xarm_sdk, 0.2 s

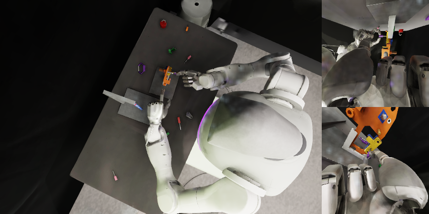R 390 -199 80, 94 33 -8, 11 -6 99, 10, tips -47 -78 195, -46 -94 195, -29 -70 100, -9 -76 95, 8 -85 85. L 392 -39 119, 4 -84 -55, 69 -37 62, 58, tips -53 64 197, -51 132 197, -23 78 97, -4 79 90, 17 85 83. Camera 347 107 1089, 4 -9 -100, -90 -44 0
right.set_servo_cartesian([390.0, -198.5, 80.0, 94.8, -5.1, 108.7])
right.set_gripper_position(94)
right.move_thumb(-47.1, -78.3, 194.7)
right.move_index(-45.6, -94.2, 194.6)
right.move_middle(-29.2, -70.3, 100.1)
right.move_ring(-9.1, -75.6, 95.2)
right.move_little(8.5, -85.0, 84.8)
left.set_servo_cartesian([391.6, -39.1, 118.5, 131.4, 34.0, 29.2])
left.set_gripper_position(498)
left.move_thumb(-53.0, 63.6, 197.3)
left.move_index(-51.0, 131.7, 197.3)
left.move_middle(-23.5, 77.7, 97.1)
left.move_ring(-3.7, 78.7, 90.5)
left.move_little(16.5, 85.3, 83.2)

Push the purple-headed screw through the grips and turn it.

right.set_servo_cartesian([391.3, -197.8, 79.8, 94.5, -4.6, 108.6])
right.set_gripper_position(0)
right.move_thumb(-47.1, -78.1, 194.8)
left.set_servo_cartesian([391.7, -38.9, 118.6, 131.4, 34.1, 29.1])
left.set_gripper_position(521)
left.move_thumb(-52.7, 64.3, 197.3)
left.move_index(-50.9, 131.5, 197.2)
